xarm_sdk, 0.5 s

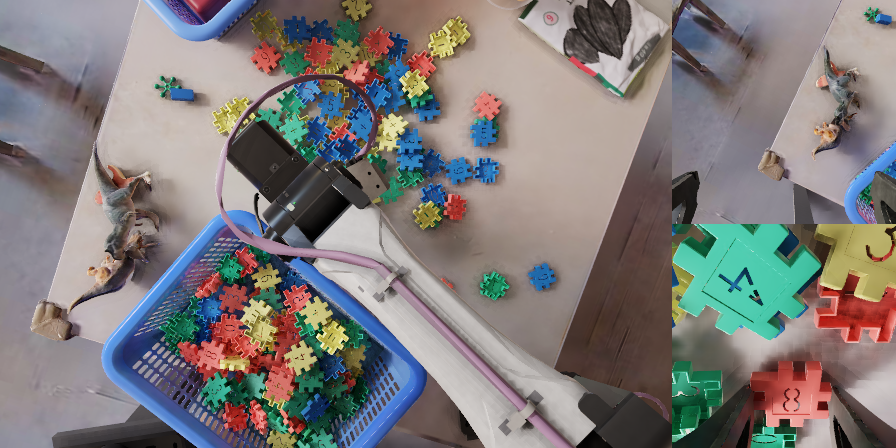R 338 -32 17, -3 -1 -100, -89 -45 3, 37. L 270 352 314, 48 1 -88, -1 -100 -1, 90. Camera 350 -29 550, -7 -5 -100, -12 -99 6
right.set_servo_cartesian([338.3, -32.1, 17.4, 178.3, 0.0, -63.2])
right.set_gripper_position(352)
left.set_servo_cartesian([270.5, 352.0, 313.9, -179.2, -28.4, -0.7])
left.set_gripper_position(850)

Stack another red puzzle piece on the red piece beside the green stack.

right.set_servo_cartesian([279.9, -95.3, 71.7, 178.7, 0.0, -60.5])
right.set_gripper_position(258)
left.set_servo_cartesian([270.5, 351.9, 313.9, -179.2, -28.4, -0.7])
